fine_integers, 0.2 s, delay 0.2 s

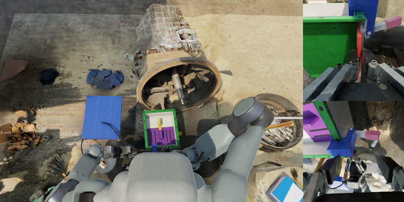R 228 -1 220, 17 51 -84, -99 7 -15, 65. L 270 75 129, 10 -95 -28, -99 -11 0, 8. Camera 7 17 1583, 38 1 -93, 2 -100 -1
22784,-130,21960,-18202,18730,3554,6466,27036,7505,12916,15083,-13535,11237,783

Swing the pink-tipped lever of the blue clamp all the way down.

20851,145,21175,-17895,18144,2948,6534,27032,7498,12910,15081,-13525,11242,0
